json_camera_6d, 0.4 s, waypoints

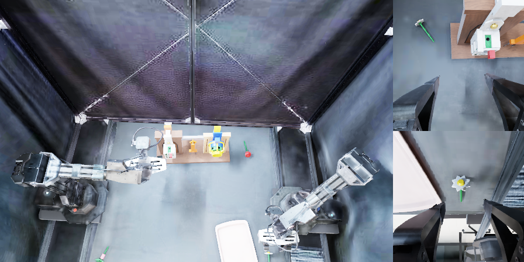R 308 476 1098, -4 72 69, 100 4 2, 50. L -185 120 1109, 2 -14 99, 100 -7 -4, 61. Camera 1267, 1 -44 -90
{"right": {"position": [0.308, 0.476, 1.098], "rotation": [0.014, -0.693, 0.721, 0.999, 0.037, 0.016], "gripper": 0.050}, "left": {"position": [-0.185, 0.120, 1.109], "rotation": [-0.078, -0.987, -0.139, 0.997, -0.074, -0.035], "gripper": 0.061}}

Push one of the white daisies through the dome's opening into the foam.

{"right": {"position": [0.303, 0.515, 1.141], "rotation": [0.016, -0.701, 0.713, 1.000, 0.025, 0.001], "gripper": 0.050}, "left": {"position": [-0.185, 0.120, 1.109], "rotation": [-0.078, -0.987, -0.139, 0.997, -0.074, -0.036], "gripper": 0.062}}
